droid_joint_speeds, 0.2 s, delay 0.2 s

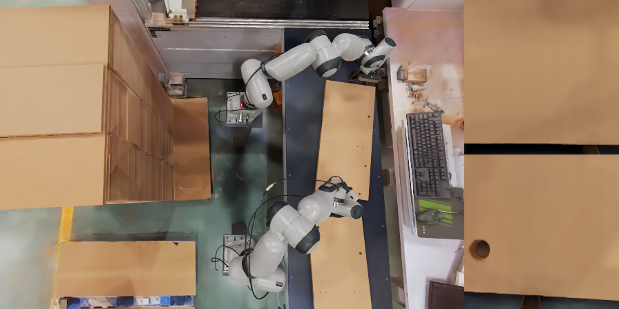R joints 76 41 -41 -119 64 143 -97, 472 -108 14, 1 19 -98, 100 -8 -1, 2. L joints 21 57 -4 -72 -10 124 121, 697 632 3, -4 -22 -98, -99 13 1, 84. Camera -114 -91 1513, 0 15 -99, 100 2 0

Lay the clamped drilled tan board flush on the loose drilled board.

[0.04, -0.04, -0.03, -0.16, -0.15, 0.05, -0.03, 0.98, -0.01, 0.06, -0.05, 0.08, 0.03, -0.11, 0.09, 0.06]
